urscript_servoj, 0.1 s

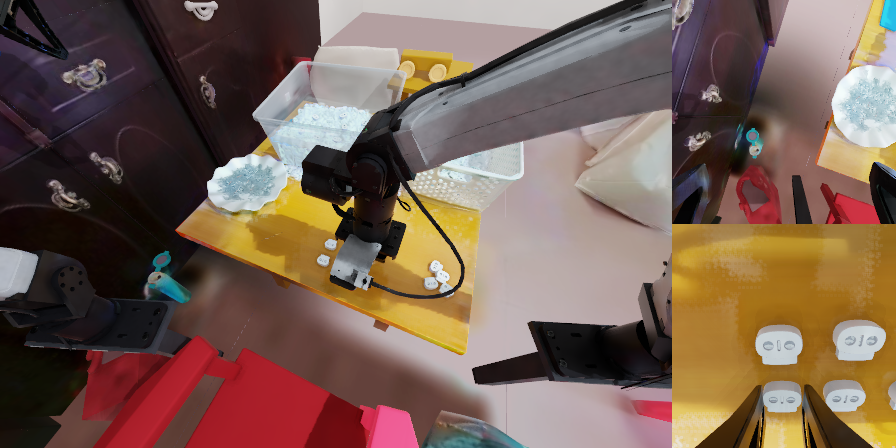R joints 68 122 86 -55 0 -91, 145 -38 16, 0 -2 -100, 35 94 -2, 26. L joints 13 78 98 -84 5 12, 277 450 313, 45 1 -89, 0 -100 -1, 98. Camera -80 -1 425, 59 6 -81, 6 -100 -2
servoj([1.1945, 2.1304, 1.5060, -0.9603, 0.0051, -1.5930]) # right
rq_move(188) # right
servoj([0.2273, 1.3622, 1.7171, -1.4676, 0.0922, 0.2114]) # left
rq_move(0) # left

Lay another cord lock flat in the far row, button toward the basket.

servoj([1.1969, 2.1274, 1.5058, -0.9628, 0.0051, -1.5907]) # right
rq_move(169) # right
